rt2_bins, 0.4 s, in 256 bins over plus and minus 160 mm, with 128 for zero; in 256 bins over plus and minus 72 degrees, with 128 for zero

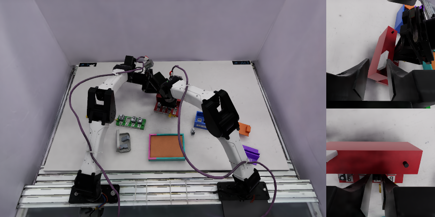R 417 -21 45, 48 -14 -87, -29 -96 -1, 15. L 489 31 92, -13 -97 -18, -91 5 41, 35. Camera -172 7 881, 56 1 -83, -2 -100 -2

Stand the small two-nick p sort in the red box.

0 128 128 129 129 129 128 168 128 128 128 128 128 128 149
